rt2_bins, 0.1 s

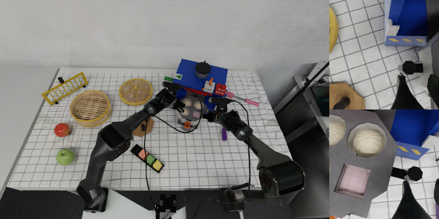R 358 -245 151, 57 -3 -82, -5 -100 0, 31. L 427 -34 156, 48 -15 -86, -30 -95 0, 31. Camera -104 22 910, 55 -2 -84, 0 -100 2

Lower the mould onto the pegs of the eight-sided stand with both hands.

0 131 128 123 128 128 128 173 131 127 122 128 128 128 173
